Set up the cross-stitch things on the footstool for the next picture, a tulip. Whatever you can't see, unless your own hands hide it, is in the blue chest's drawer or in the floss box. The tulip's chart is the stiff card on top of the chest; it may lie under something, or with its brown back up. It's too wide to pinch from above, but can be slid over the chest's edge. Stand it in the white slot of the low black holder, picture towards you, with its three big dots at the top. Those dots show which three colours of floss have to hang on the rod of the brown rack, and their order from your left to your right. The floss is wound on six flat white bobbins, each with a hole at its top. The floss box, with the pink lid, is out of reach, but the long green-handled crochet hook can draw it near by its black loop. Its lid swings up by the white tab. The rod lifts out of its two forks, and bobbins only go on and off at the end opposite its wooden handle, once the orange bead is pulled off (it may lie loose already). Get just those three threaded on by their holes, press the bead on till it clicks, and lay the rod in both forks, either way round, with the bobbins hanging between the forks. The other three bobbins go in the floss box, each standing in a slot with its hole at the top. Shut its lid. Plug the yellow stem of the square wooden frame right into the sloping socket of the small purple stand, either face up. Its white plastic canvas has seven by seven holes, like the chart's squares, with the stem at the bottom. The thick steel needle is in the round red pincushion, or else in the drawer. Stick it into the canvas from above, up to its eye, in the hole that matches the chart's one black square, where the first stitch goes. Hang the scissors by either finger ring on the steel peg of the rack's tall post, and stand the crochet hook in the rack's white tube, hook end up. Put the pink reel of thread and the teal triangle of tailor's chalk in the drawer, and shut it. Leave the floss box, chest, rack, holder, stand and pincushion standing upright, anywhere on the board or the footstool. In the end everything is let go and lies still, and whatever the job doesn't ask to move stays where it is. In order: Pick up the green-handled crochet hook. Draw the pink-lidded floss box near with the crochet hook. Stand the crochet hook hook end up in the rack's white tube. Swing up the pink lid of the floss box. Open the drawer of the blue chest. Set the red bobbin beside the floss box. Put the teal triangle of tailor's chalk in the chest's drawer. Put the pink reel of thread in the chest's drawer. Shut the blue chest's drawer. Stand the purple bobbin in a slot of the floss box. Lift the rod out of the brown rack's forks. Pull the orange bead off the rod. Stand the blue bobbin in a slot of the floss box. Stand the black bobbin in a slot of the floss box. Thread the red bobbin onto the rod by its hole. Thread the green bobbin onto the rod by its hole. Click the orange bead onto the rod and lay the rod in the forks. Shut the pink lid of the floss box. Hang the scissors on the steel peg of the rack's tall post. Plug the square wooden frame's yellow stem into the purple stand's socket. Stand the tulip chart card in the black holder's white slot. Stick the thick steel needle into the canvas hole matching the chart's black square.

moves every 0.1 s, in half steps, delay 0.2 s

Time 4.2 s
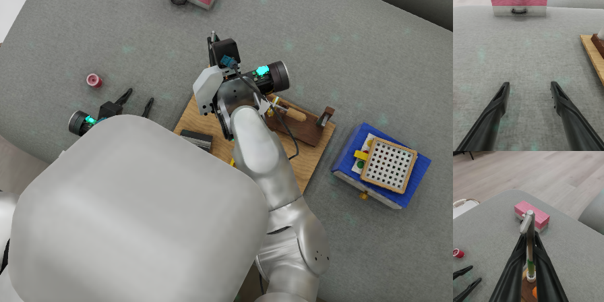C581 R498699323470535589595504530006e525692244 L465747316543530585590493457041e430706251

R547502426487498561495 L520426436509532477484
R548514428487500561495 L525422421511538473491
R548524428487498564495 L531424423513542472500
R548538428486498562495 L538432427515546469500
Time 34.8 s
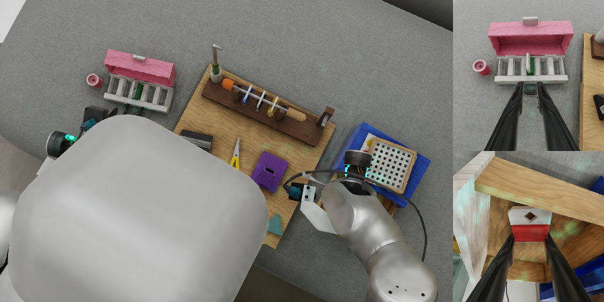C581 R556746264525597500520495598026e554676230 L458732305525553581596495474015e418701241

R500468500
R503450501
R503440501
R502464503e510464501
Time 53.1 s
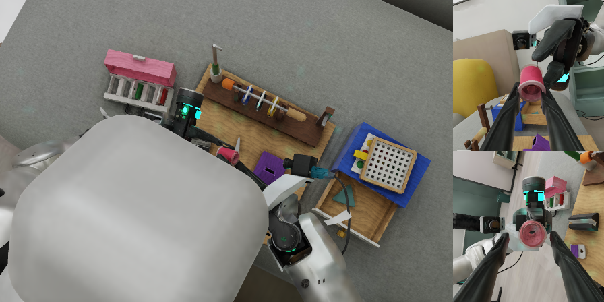C581 R503706281442530575548588502040e547694210 L504707281584457466469516406020e437703274

R499502503499500498460
R500502500500500500475
R497500499501500502480
R497500499501500502480
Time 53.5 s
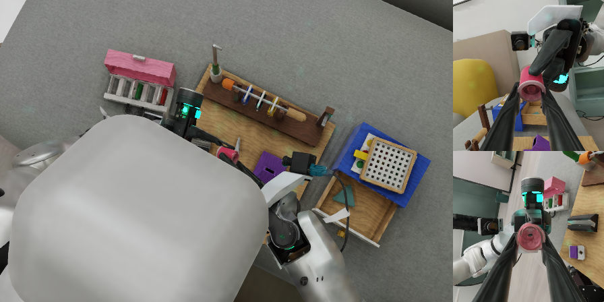C581 R503707281442531575549587501021e546694210 L504707281584457466470516406020e437703274

R497500499500498500480
hold
hold
hold
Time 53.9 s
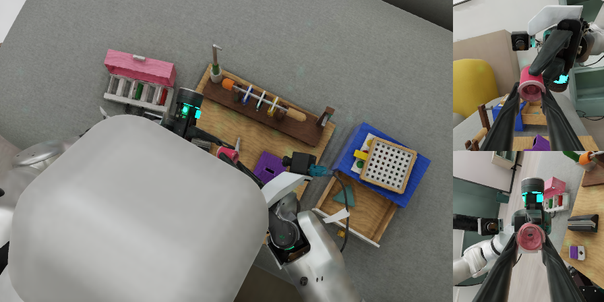C581 R503707281442531575549587501021e546694210 L504707281584457466470516406020e437703274

hold
L499500498501500502516
L499500498501500502516
L498500501500500500512
L498502501
hold
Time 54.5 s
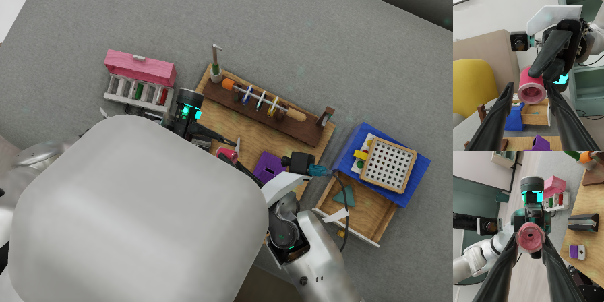C581 R502707281442531575549587502021e547694210 L504707281584458465469516406034e436703274

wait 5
R550520489490506478490 L475514509
R597540477479510454490 L453526519499500503500
R617546474477512443490 L449554510501492531507
R617546474477512443490 L449576495503484555507
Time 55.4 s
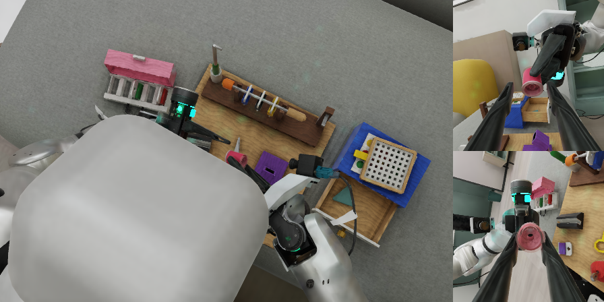C581 R509710280447541574558581496020e549691209 L500709282584457465470516406034e434702274

R617548474475512444490 L447582489503482563500e425480492
R617546474474510445490 L450582490503482563500e436476497
R616544472474512445490 L448582486503484563500
R617544471477512446490 L448580486503482563500
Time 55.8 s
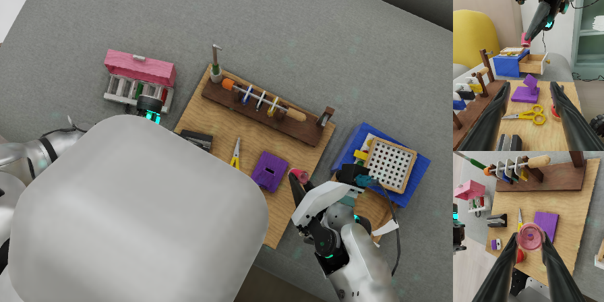C581 R533720274477570567585549479020e556682205 L490724282597494476476508403040e422699272

R617544471477510446490 L449580488503482563500
R617544471475512444490 L449578488503482563500
R567524485486508468490 L471542493501490535500
R513504498497502495490 L493508497
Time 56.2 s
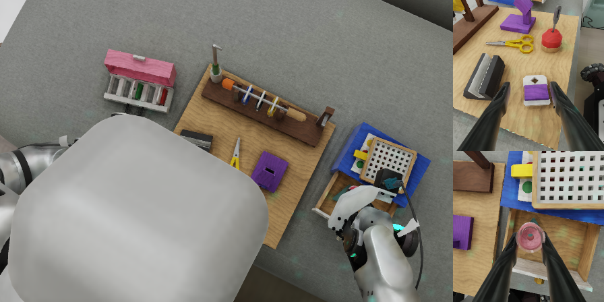C581 R559730268514584553594506466020e558678205 L479742279590542489487501401040e413696269

hold
hold
hold
R502518499
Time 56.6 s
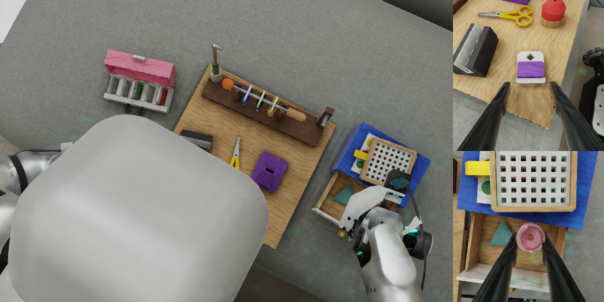C581 R564732267522584549593497464020e558679206 L477746279586550491490500401040e412696268

R502534499
R499542498
R500542500502500499490
R497534499
R497526499
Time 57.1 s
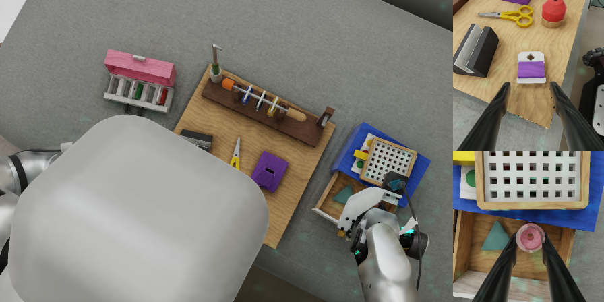C581 R564740267522584550593497464020e556682207 L477745279586550491490500401040e412696268

R500514500500500500514
R499504498500500500510
R499500498500500500507
hold
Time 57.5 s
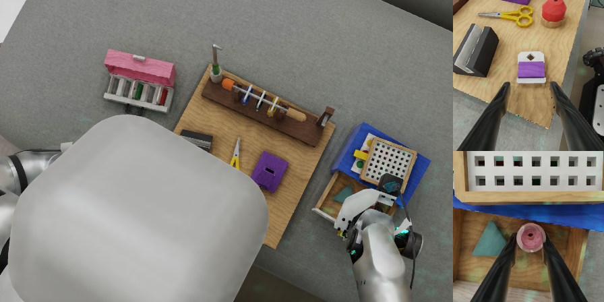C581 R564743267522584550593497464026e555684208 L477745279586550491490500401040e412696268

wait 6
R498482494
R495462489
R495448484
R493440483
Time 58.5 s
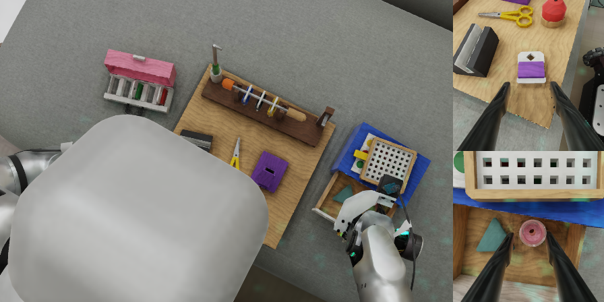C581 R563740266522584550593497464030e555683206 L477745279586550491490500401040e412696268

R470460455521506491500
R449480426541512483500
R443514420546514482500
R447532434550514482500
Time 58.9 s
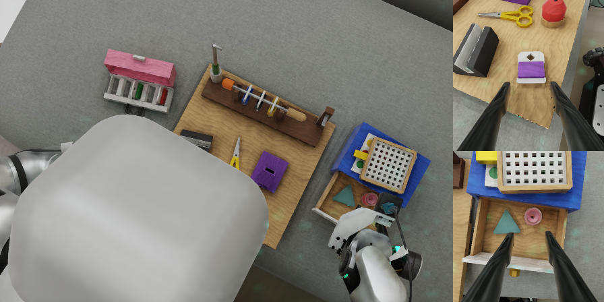C581 R557730257531572563591497459030e555679197 L477745279586550491490500401040e412696268

R459558463553516482500
R472576487555516481500e401606491
R483548499529510490500e432564499
R492518496
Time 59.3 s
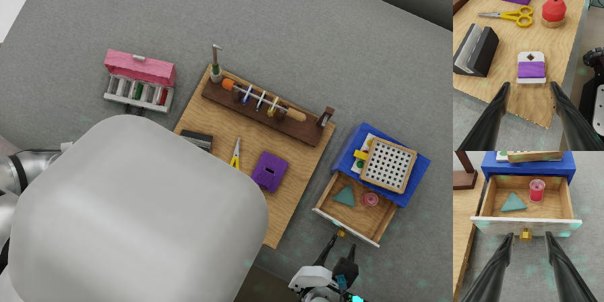C581 R551737250545540580587501450030e547687189 L477745279586550491490500401040e412696268

hold
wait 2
R509506518
R519514533
R520508535
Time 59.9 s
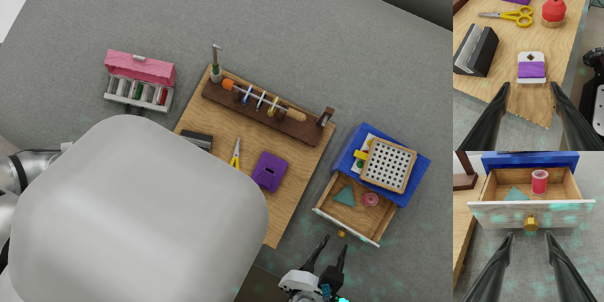C581 R550742250549533581585502448030e540694190 L477745279586550491490500401040e412696268

R517502530
R519498536
R522498541
R524496544
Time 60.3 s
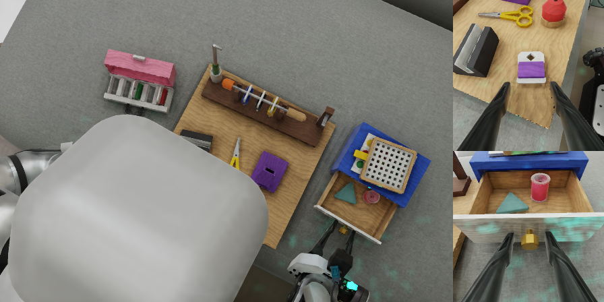C581 R554743256549533581585502447030e540696195 L477745279586550491490500401040e412696268

R524496544
R523496542e496510527
R522496541e493510526
R516498528
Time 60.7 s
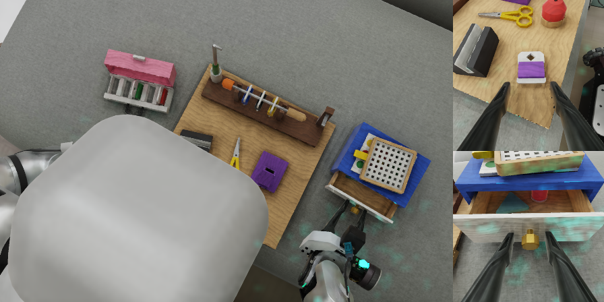C581 R560743266549534581585502448030e541697201 L477745279586550491490500401040e412696268

R510498519
R504498509
hold
R495498492
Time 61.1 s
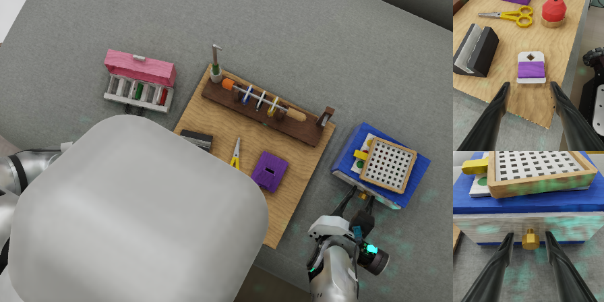C581 R562742270549533581585502447030e541698204 L477745279586550491490500401040e412696268

R489498483
R486488475
R485476474
R492486484
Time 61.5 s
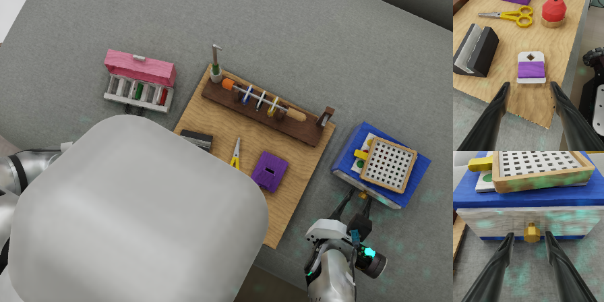C581 R560741268549533581585503448030e541698202 L477745279586550491490500401040e412696268

R499498496
hold
hold
L513508498499500498500
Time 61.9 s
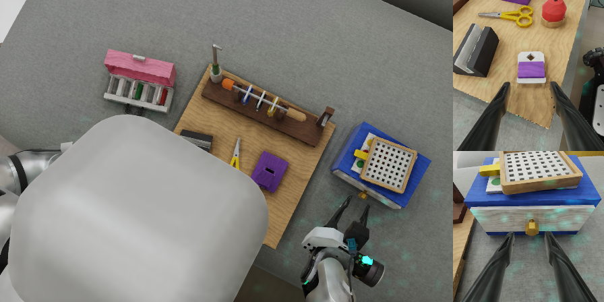C581 R559739266549533581585503448030e542697199 L477745279586550491490500401040e412696268

L527516497498500497500
L528516496
L524512496
L516506495
L508504495
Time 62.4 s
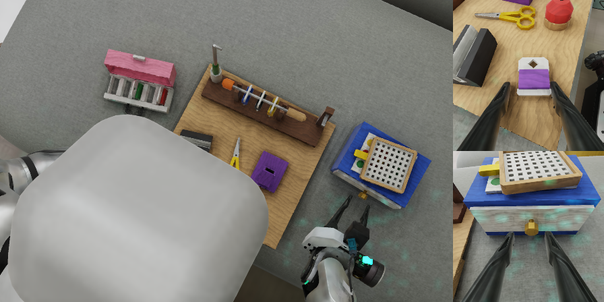C581 R559739266549533581585503448030e542697199 L481748279587549491490500400040e416699267

L503504498500500500460
L502502499500500500460
L501500497500502500472
L501500497500502500472
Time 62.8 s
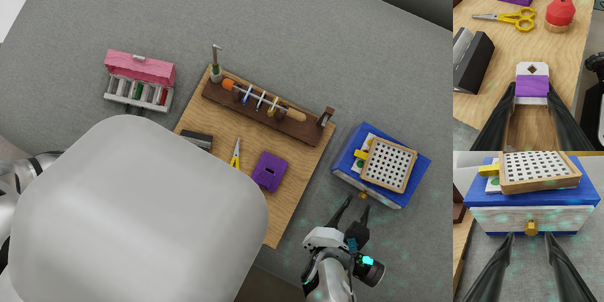C581 R559739266549533581585503448030e542696199 L483749279587548491490500400029e418700267

L501500497500500500472
L501492497
L499482498
L498472501
L498466501
L498480501
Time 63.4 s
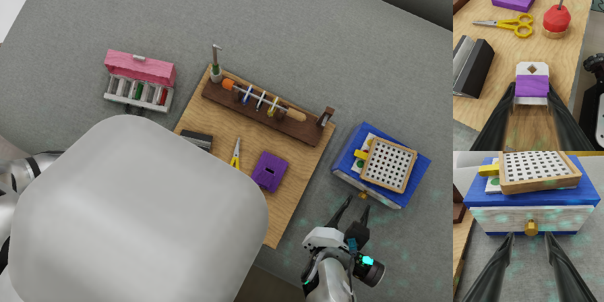C581 R559739266549533581585503448030e542696199 L483746278587548491490500401029e417699267

L498496501
hold
hold
R460476512508484512485 L525470512503498472490
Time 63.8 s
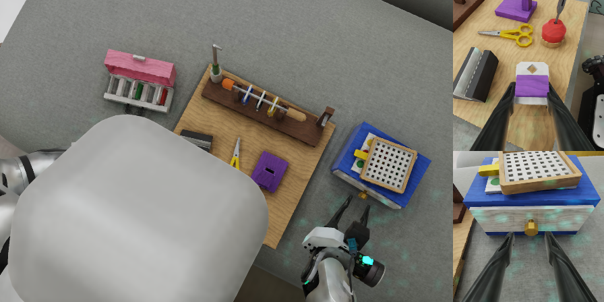C581 R559739266549533581585503448030e542696199 L483743278587548491490500401029e415698268

R422452523514470522485 L551440524508496442490
R408448524516466525492 L562430526510494436490
R407446525516466525500 L562430526509494434490
R408446524516466525500 L561430527509494434490
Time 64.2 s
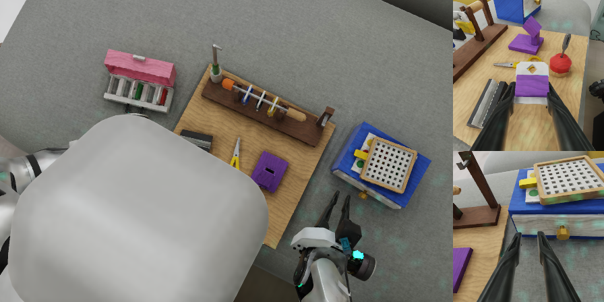C581 R549732269533531589591515461016e543695197 L490735281597523494492506400029e418700268

R408446524516466525500 L561430527510494436490
R409446526516466525500e489512505 L560428525509496434490
R408442527518466527500e483518511 L561428524509496434490
R408442524518468527500 L537460512505498463490
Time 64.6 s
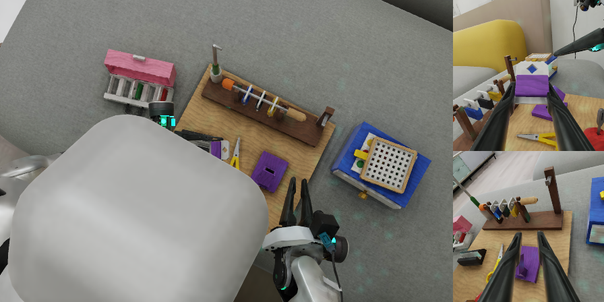C581 R529721274504524597593536487015e544694197 L502720287596474498502514401029e431704269

R407442525519466526500 L513488501502500492490
R446468516512480514500
R486490504502496503500
hold
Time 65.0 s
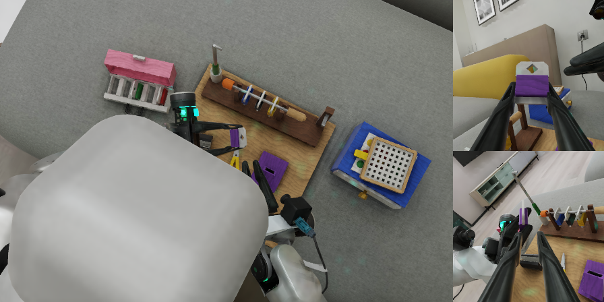C581 R511710279479511597585551513015e541698201 L508713289588453499507516402029e443704271

hold
hold
hold
R495502515501496502500
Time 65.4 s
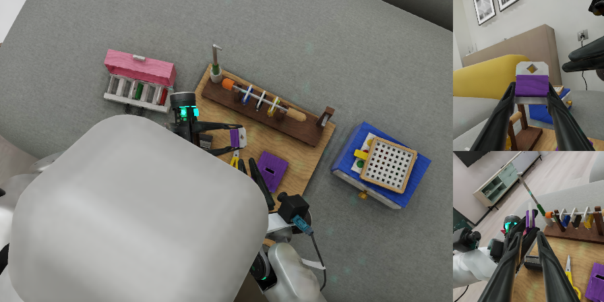C581 R510709280478510597584552514015e540698203 L508713289588453498507517402029e443704271

R493504529502494503500
R493502529
R492502524
R494502516
R497500509
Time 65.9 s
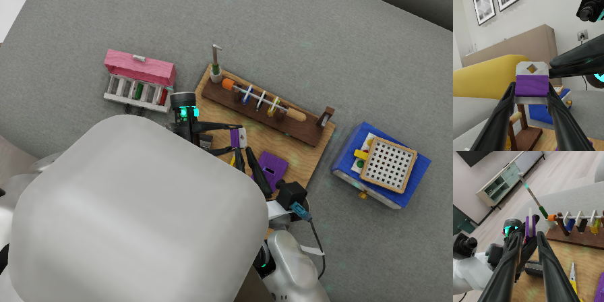C581 R509710285475509596583553516015e539699206 L508713289588453498507517402029e443704271

R498500504500498500484
R498498501500498500484
hold
hold
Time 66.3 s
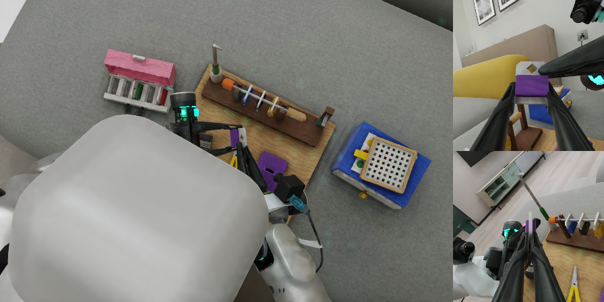C581 R509710286475509596583553516002e539700208 L508712289588453498507517402029e443704271

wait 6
L500500500500500500514
L500500500500500500513
L500500500500500500511
hold
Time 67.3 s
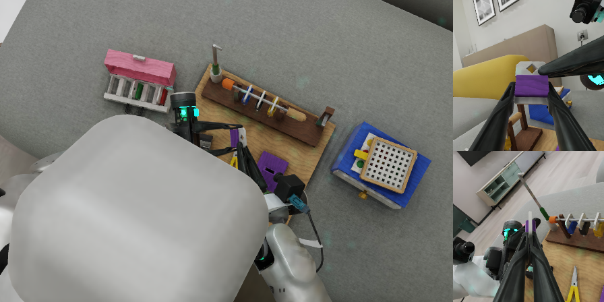C581 R508710286474509596583553517002e539700208 L508712289588453498507517402034e443704271

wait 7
R499502498512484485498 L477512501
R498504497525468469498 L452526500501500502500
R501506494531462463498 L463518495509498528474
R500506493528462463498 L483500492517496551474
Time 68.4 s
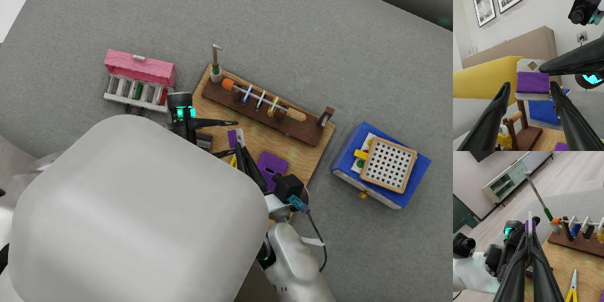C581 R508710286464504593585541532002e541699209 L503715289588452498507517402040e438703271

R498508494528462463498 L485490491520496556487
R498506494529462464498 L489490490520496556500
R499506496528462463498 L492488491520496556500
R499506496530462461498 L492486491520496556500
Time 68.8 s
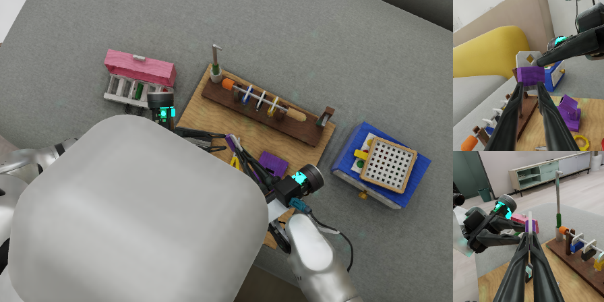C581 R507711285441498581580512559002e545695213 L501714287599487496500530405015e426702271

R499506496531462463498 L492486491521496553500
R498506494529460464498 L490486492521496553500
R498506494528460463498 L491484494520498556500
R499506496528462463498 L493482493522498555500
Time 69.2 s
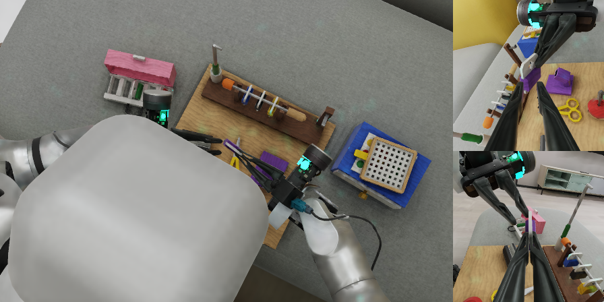C581 R507713283418503557554472579002e547692220 L500712284593535502486542411015e420697275

R499502498516478480498 L495482492522498555500
R500500500502494496498 L496480491521498553500
L498486494511500528500
L503492498
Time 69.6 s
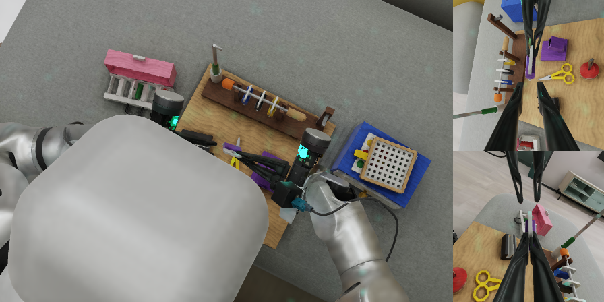C581 R507714282411510543535455582002e548689225 L498709283573567511470545416015e424696279

hold
hold
hold
hold
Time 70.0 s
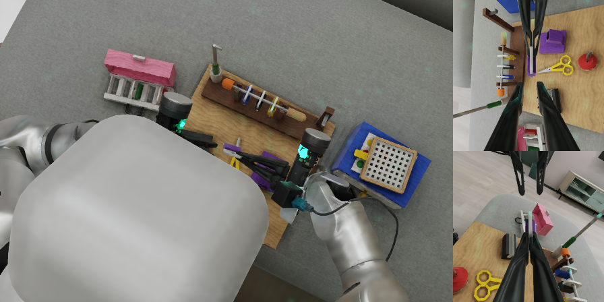C581 R507714282410511543534455583002e548689225 L498708283568572512467546417015e429696282

L511512502499500503500
L524524504501500504500
L523522502
L518518502
L511512502
L506506501
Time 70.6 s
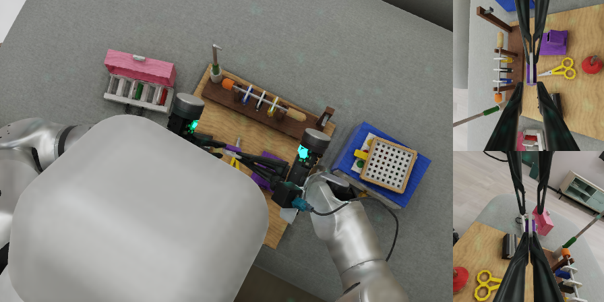C581 R507714282410511543534455583002e548689225 L502712283567573513466545417015e432698281

L503502501500500500485
L500500500500500500485
hold
hold
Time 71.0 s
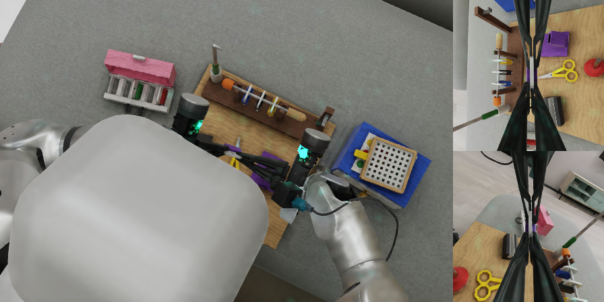C581 R507714282410511543534455583002e548689225 L503713284567573512466545417003e433698281

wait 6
R500500500500500500516
R500500500500500500516
R500500500500502500511
hold
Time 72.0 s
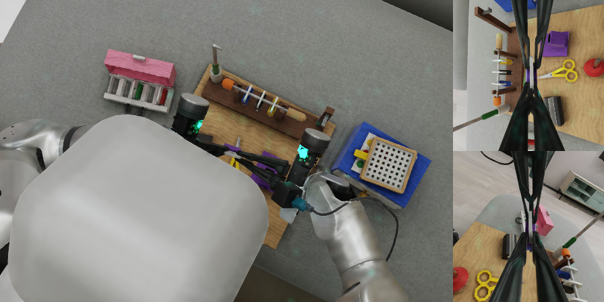C581 R506714282410511543534455583016e548689225 L503713284567573512466545417002e433698281

hold
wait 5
R524496489 L482512516495474492499
R548494478 L461522532486450483499
R548498483492524505500 L452528536485444481499
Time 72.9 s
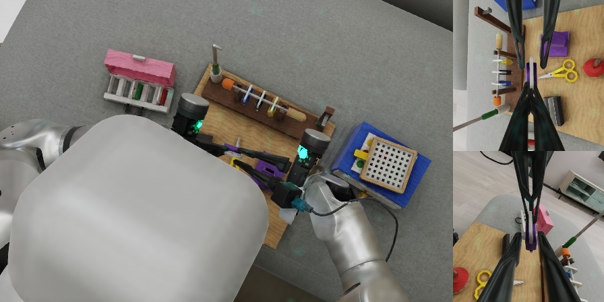C581 R507714282411510543535455582016e549689224 L503714284567572515470545416002e431698280

R541500490482548509500 L451530539486442483499
R534502490480554513500 L450530537485442481499
R532504494478556514500 L450528537485442481499
R532504494478556514500 L450530537484442482499
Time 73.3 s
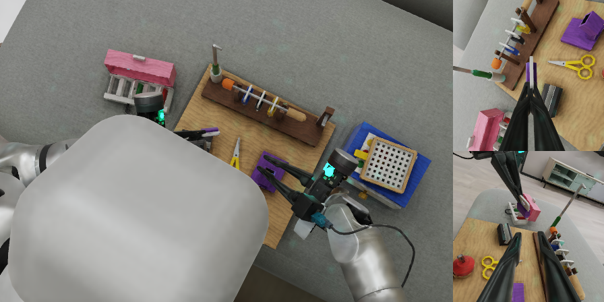C581 R518713279426510567560466572016e552687213 L492720294566564539520535409002e421700270

R531504492480554513500 L453528538485442481499
R531504492480554513500 L453528538485440481499
R531504492478556514500 L453528538485440481499
R531504492478556514500 L454528535485442481499
